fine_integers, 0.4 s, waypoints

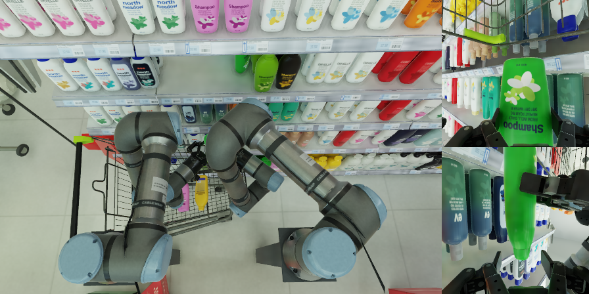R 456 -19 -123, 63 78 1, -77 63 -3, 65. L 470 -3 -229, 75 -63 -19, 64 77 -1, 75. Camera -4 -48 948, 37 1 -93, -2 -100 -1
45566,-1934,-12262,-7045,14327,6755,6514,47046,-335,-22942,6057,16830,-5122,7483

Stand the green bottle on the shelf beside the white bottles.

46651,-616,-12203,-7198,14256,6727,6521,47049,-330,-22943,6054,16832,-5122,3525
